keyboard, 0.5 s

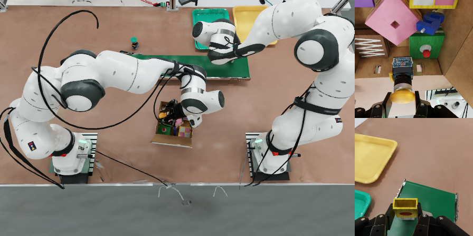R 328 962 724, 68 71 21, 30 -1 -95, 39. L -64 982 350, -71 71 4, -10 -4 -99, 40. Camera 1124, 1 95 33, 100 -1 0

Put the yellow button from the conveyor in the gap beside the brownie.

L> f1 x14
